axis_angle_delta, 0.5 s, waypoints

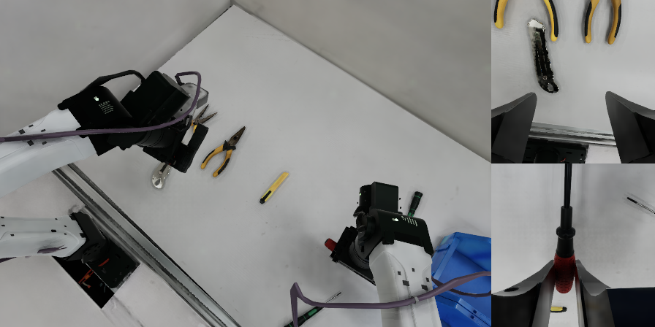R 341 -131 54, 2 -16 -99, -100 -9 -1, 22. L 268 275 138, 40 7 -91, 15 -99 -1, 78. Camera 155 -24 759, 28 24 -93, 63 -77 -1

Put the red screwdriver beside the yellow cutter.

right position: 0.1 1.1 0.4; rotation: 0.02 -0.03 1.00 7.7; gripper: 0.0
left position: 0.0 0.0 0.0; rotation: 0.14 0.99 -0.03 0.1; gripper: 7.8
